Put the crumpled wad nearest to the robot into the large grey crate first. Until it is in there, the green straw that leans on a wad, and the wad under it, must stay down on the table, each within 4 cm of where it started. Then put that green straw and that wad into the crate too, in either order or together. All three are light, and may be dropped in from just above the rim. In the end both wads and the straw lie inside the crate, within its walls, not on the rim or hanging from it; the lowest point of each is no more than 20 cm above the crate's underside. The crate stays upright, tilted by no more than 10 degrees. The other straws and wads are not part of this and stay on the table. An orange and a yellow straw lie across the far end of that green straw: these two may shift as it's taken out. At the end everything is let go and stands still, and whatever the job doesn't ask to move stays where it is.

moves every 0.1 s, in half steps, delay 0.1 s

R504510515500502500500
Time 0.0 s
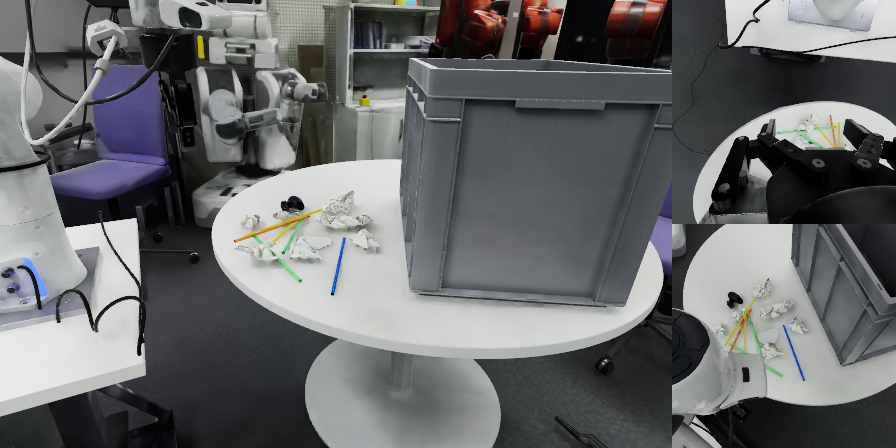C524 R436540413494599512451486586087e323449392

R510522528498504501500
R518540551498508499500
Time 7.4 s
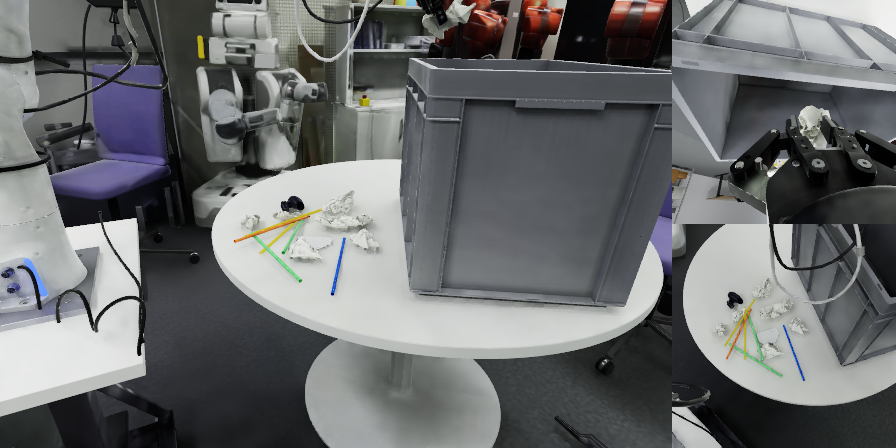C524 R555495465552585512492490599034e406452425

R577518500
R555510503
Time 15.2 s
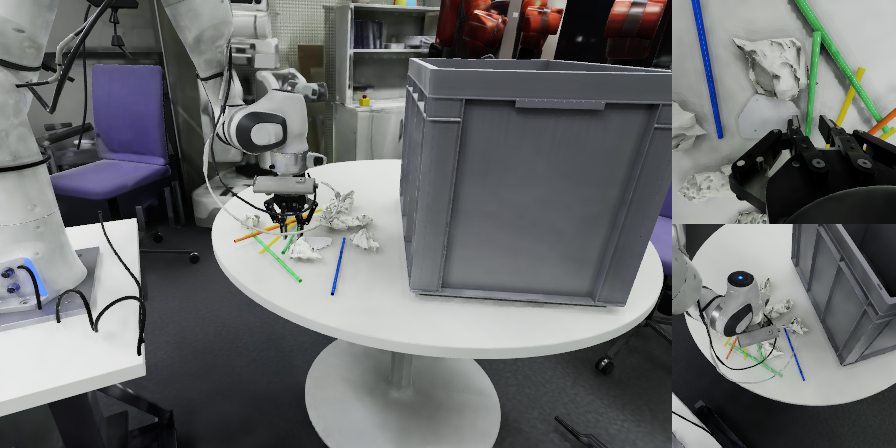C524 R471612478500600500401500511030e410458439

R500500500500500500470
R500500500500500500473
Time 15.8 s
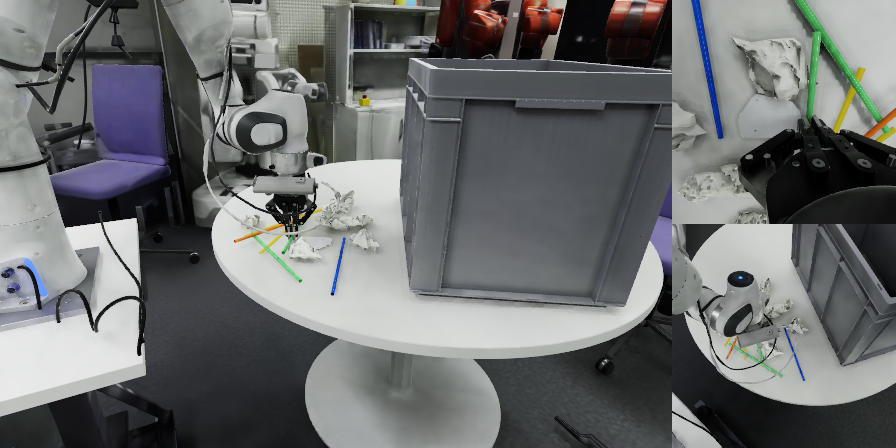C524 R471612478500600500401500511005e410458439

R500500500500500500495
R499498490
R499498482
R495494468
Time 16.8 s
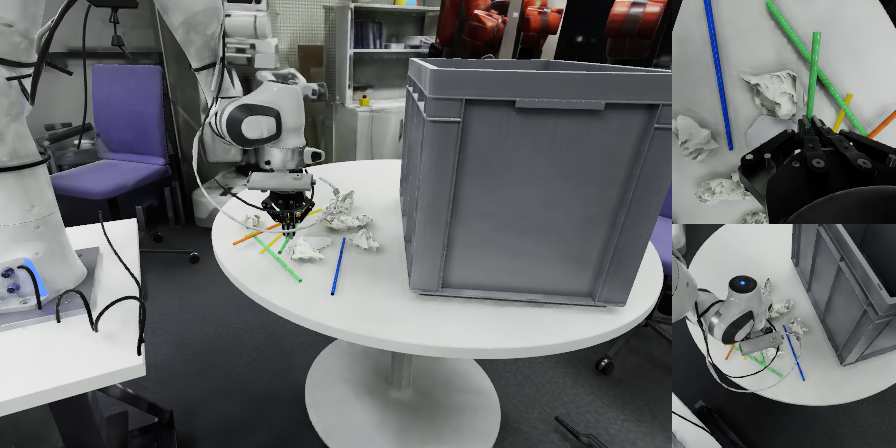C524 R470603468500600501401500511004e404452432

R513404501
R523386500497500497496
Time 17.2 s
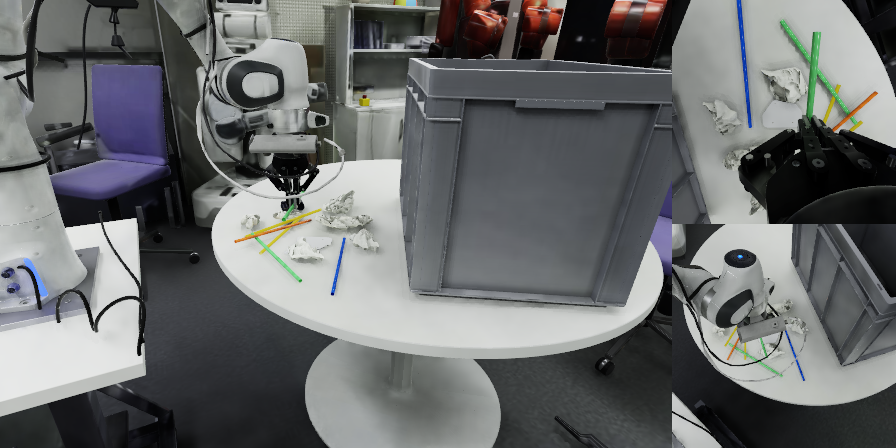C524 R475581469503600500401503511004e391444426

R525366499497502490496
R527368499497502488496
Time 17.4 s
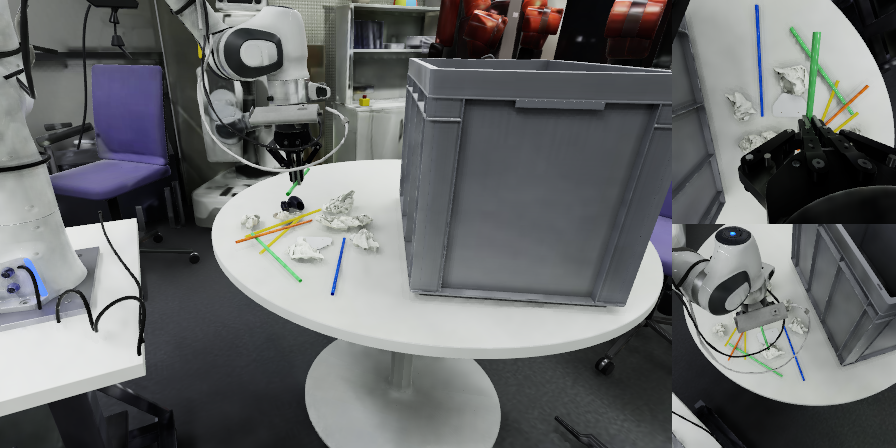C524 R478567469507600500401507511004e384441422

R527368501496500487496
R525368499496500485496
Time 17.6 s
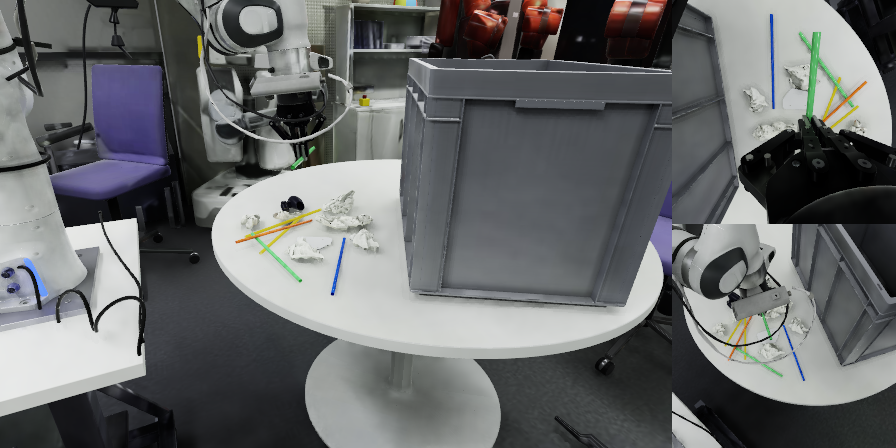C524 R481553470512599500401512510004e378439419

R527366501496502485496
R527368501496502485496
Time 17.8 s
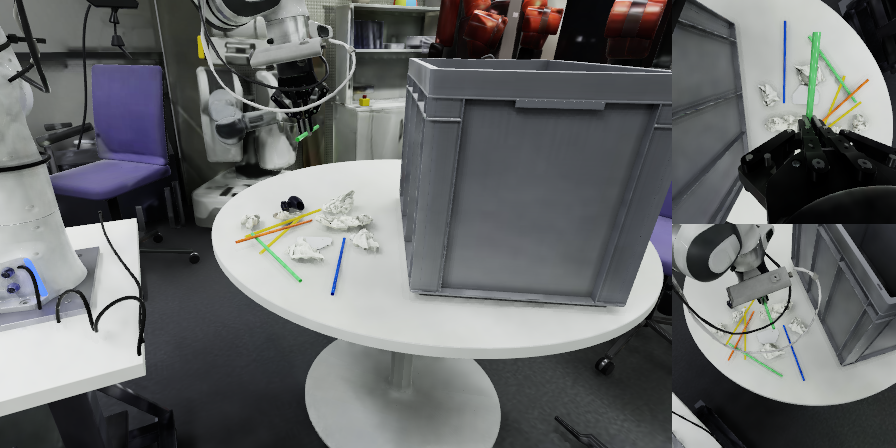C524 R484539470519598499402519511004e373438417

R529368500496502485496
R535370499496502485496
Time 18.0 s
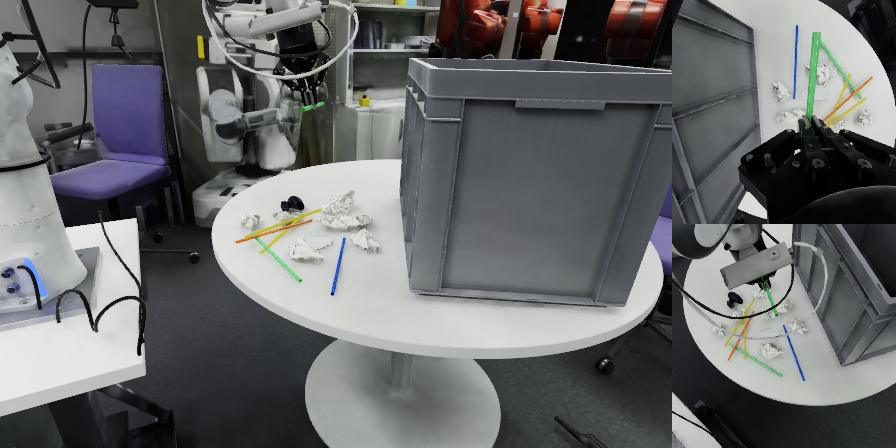C524 R488525471524597498404524511004e370438415

R541372499496500485496
R559382496496500485496
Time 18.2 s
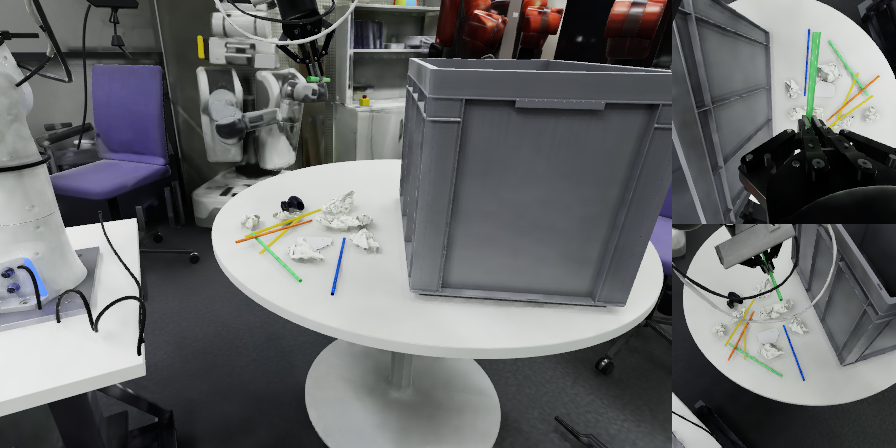C524 R491515471529596498405529510004e369437415

R575388494498502484496
R601410491498502486496
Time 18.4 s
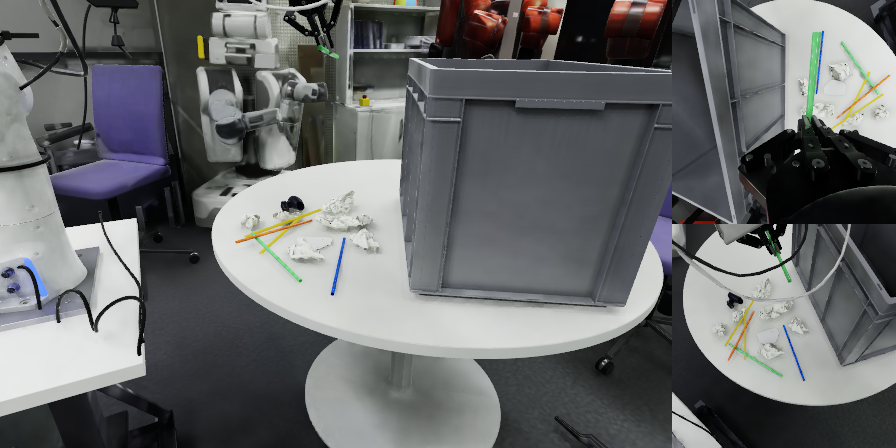C524 R499499471536593497407536510004e371438416

R615428489496500487496
R629460487497500488496
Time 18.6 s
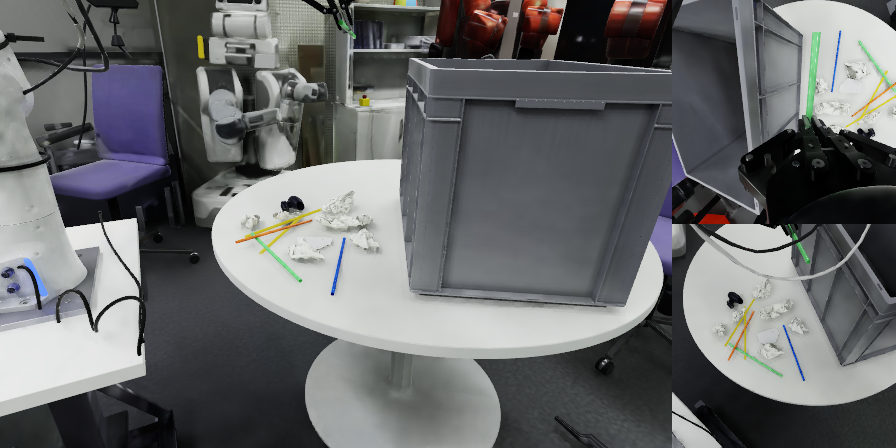C524 R511492470541591497409541510004e378439418

R635478485497502488496
R638502482497502488496
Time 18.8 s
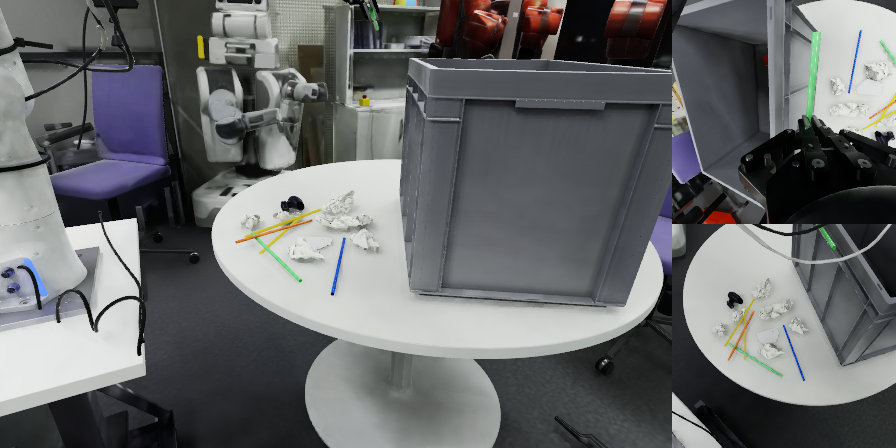C524 R525490468544590496411545510004e387442422

R636516483497500488496
R622526485498500492496
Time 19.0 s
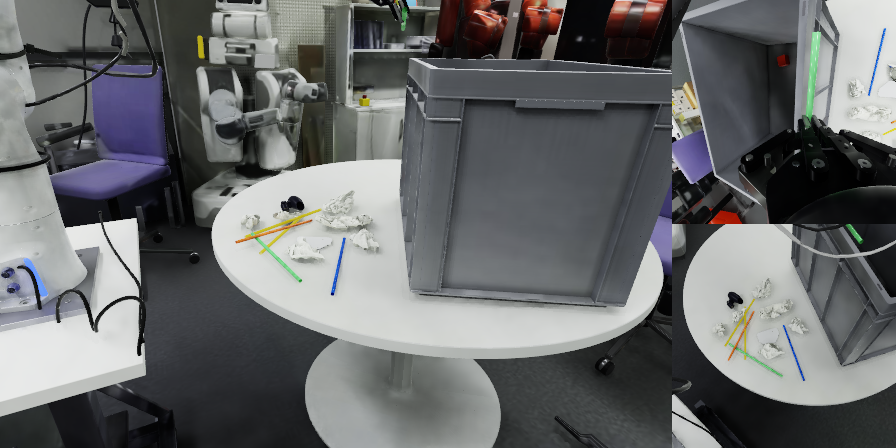C524 R539492467548588495413548509004e397446425

R614528485
R593524491
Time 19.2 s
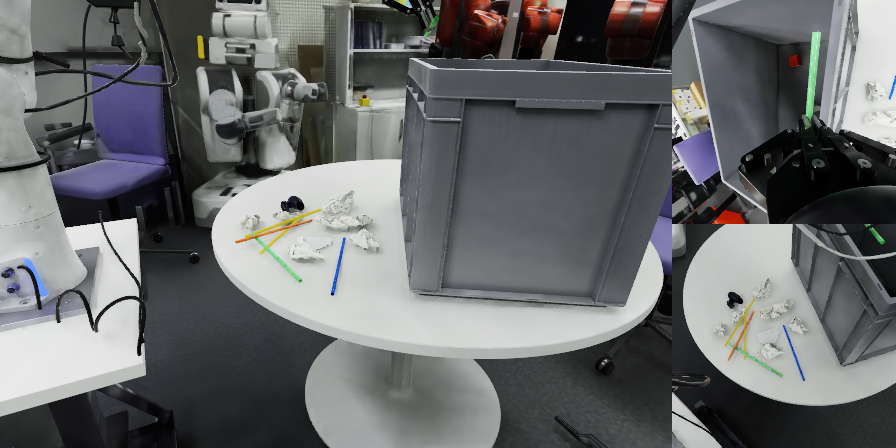C524 R550496465550587495414550509004e406452428

R579520493
R554512493
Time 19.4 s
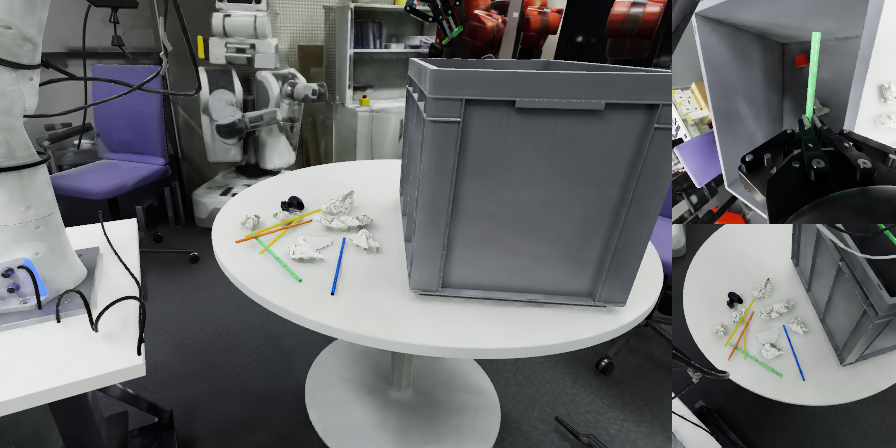C524 R559499464549587495414550509004e414459429

R540506493
R518500497
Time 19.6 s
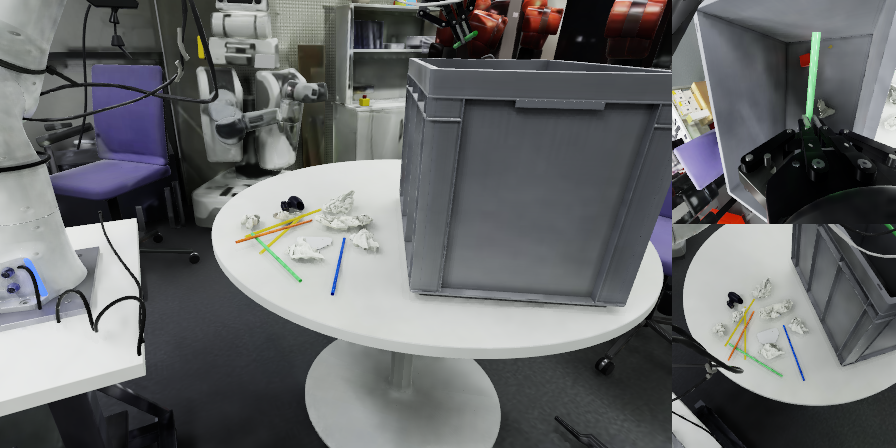C524 R563500464549587495414550509004e418462430

R506498498
R498496499
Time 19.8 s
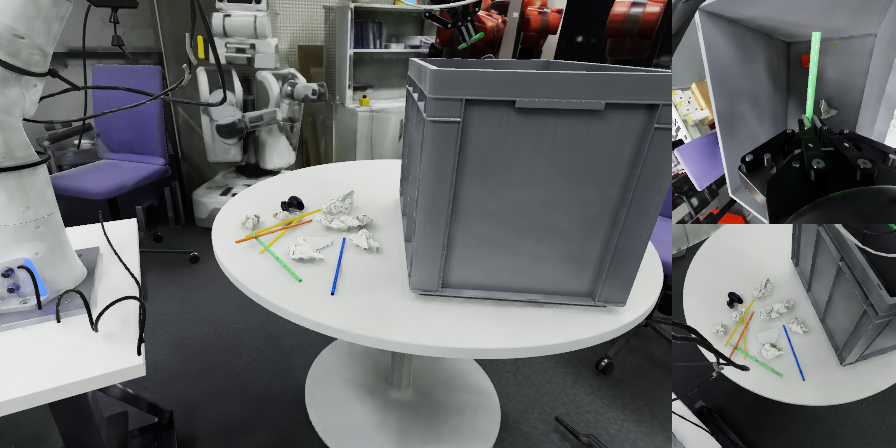C524 R564500463549587495414550509004e420464431

R498496499
R498496499
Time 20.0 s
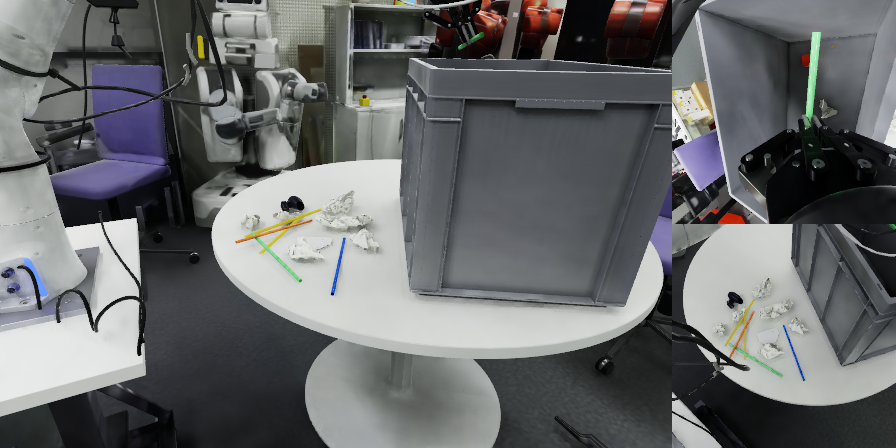C524 R564500463549587495414550509004e420465431

R498496499
hold
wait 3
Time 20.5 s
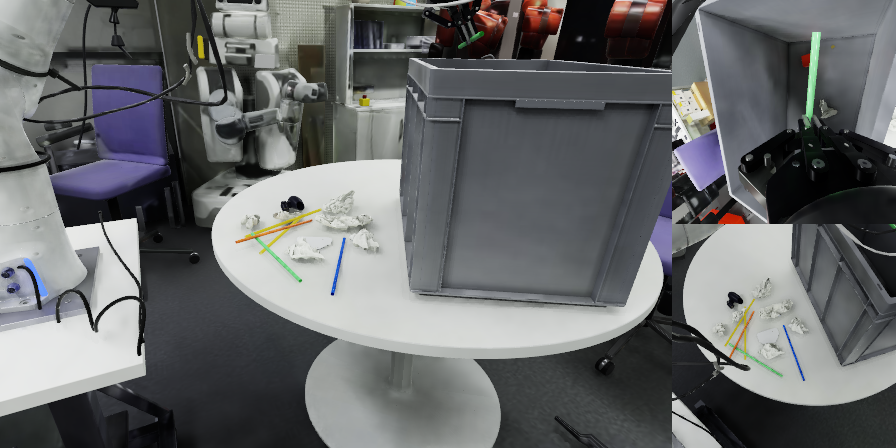C524 R564500463549587495414549509004e420464431

hold
hold
R498500501499500498540
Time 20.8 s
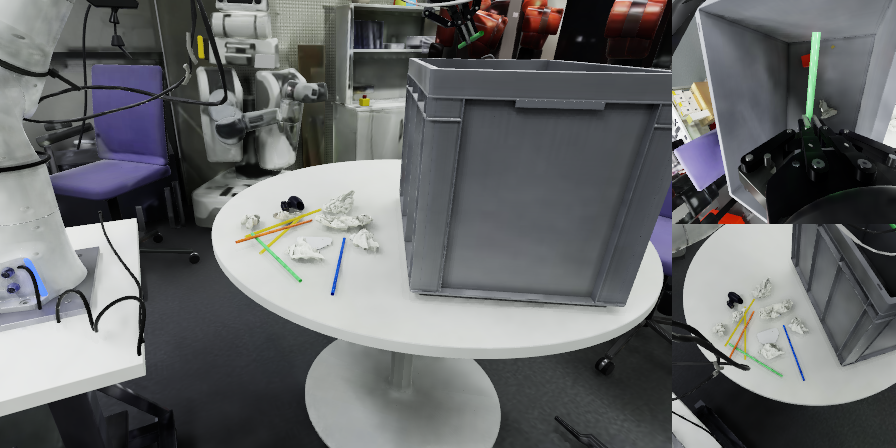C524 R564499463549587494414549509004e420464431

R498500501499500498540
R500500500499500498540
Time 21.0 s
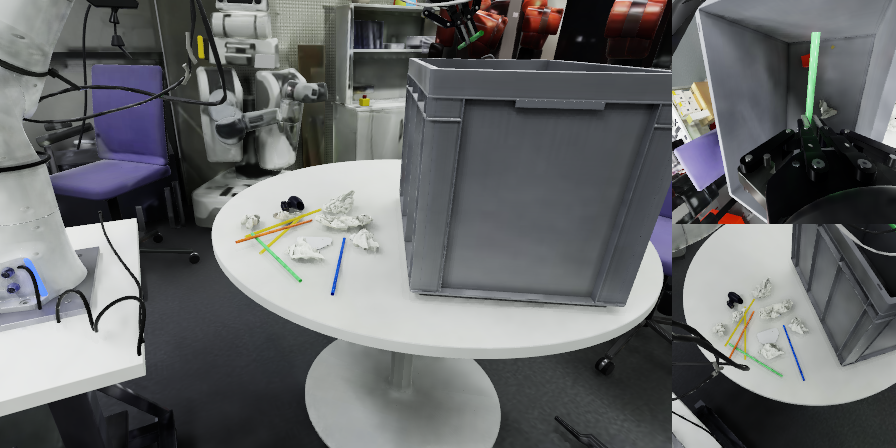C524 R564499464550587494414550509015e419464431

R501500498500502500540
R490492501500500500540
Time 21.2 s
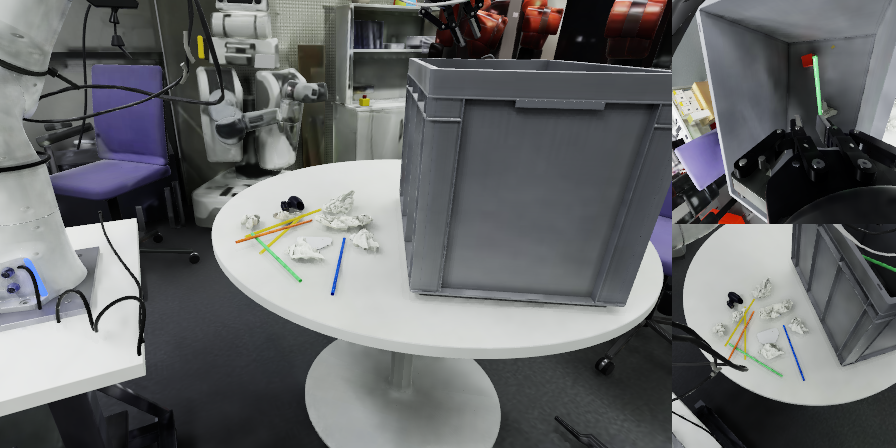C524 R564499463550587494414550509032e419463431

R476484503500500500540
R452474505500500500540
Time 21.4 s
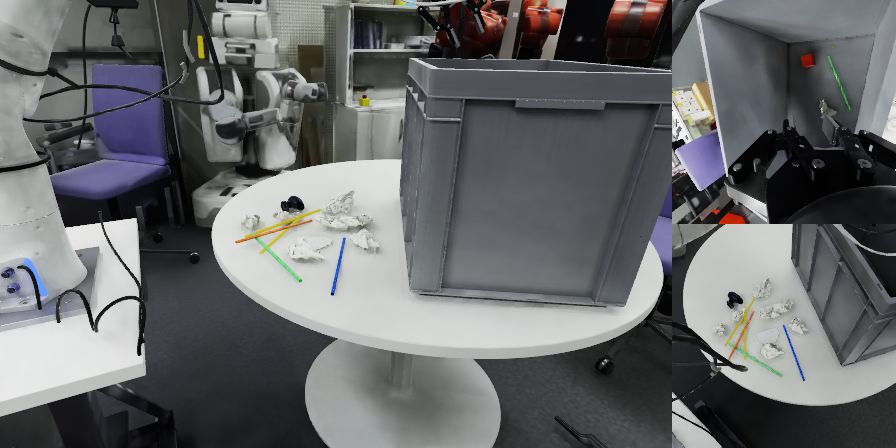C524 R562498464549587494414550509049e417461430

R438470503500500500538
R418470502502508501529
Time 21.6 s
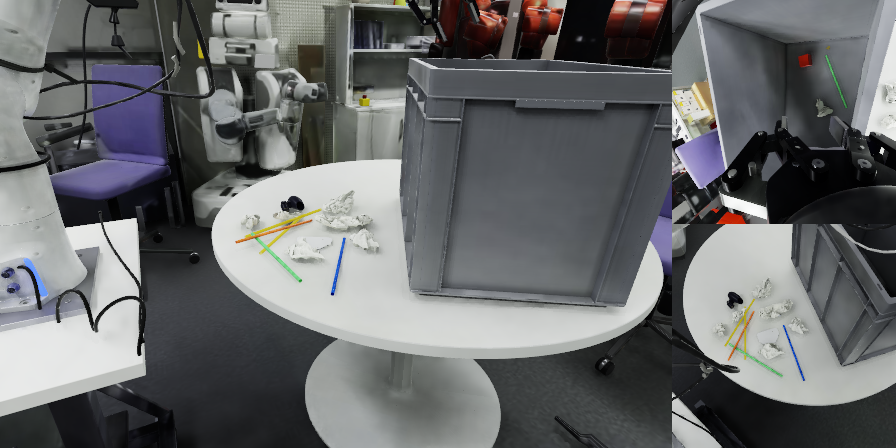C524 R556494464549587495414549509065e411456429

R403470502504514501521
R384476501505524505513
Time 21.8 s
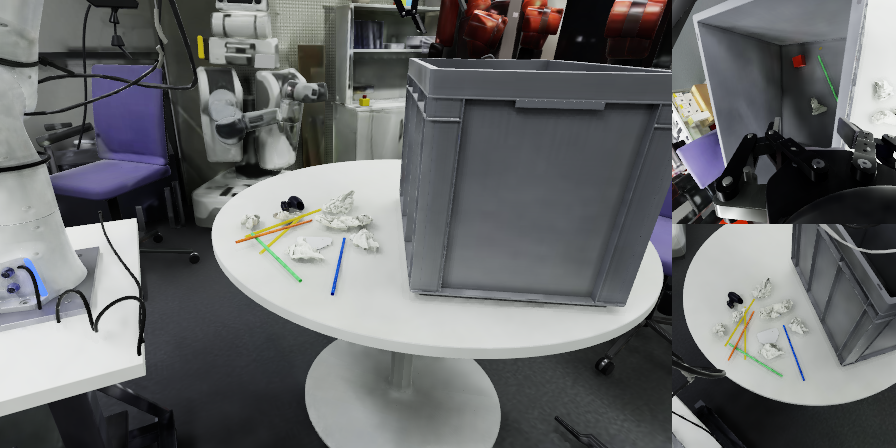C524 R546491464548587494414549515082e403450427

R373480500508530506500
R377498497508534508500
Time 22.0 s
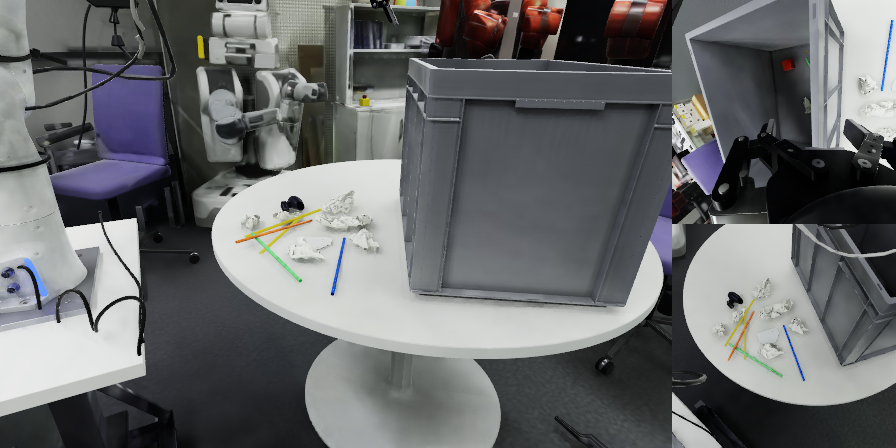C524 R533489464545589491415545526086e394445424

R384512499508534508500
R399536497508536508500
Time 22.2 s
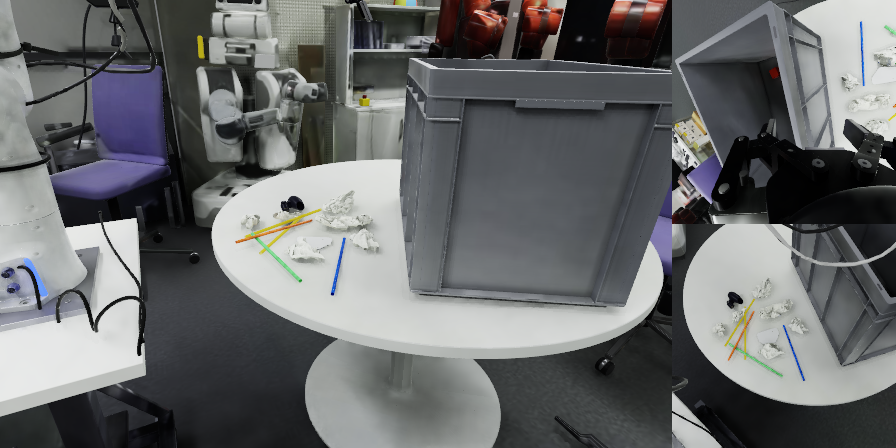C524 R520489464540591489417541538086e386441422

R410546498510536507500
R424560496510534507500
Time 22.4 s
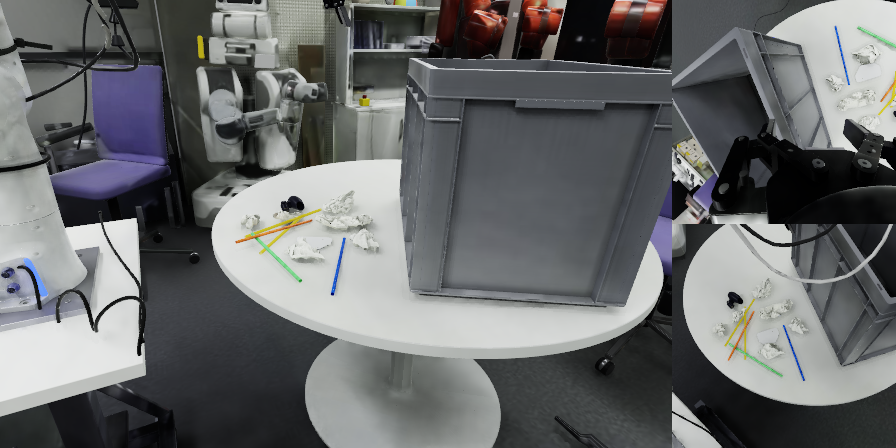C524 R513493464537592488421538548086e382440420

R433566498510534507500
R446576500510534507500
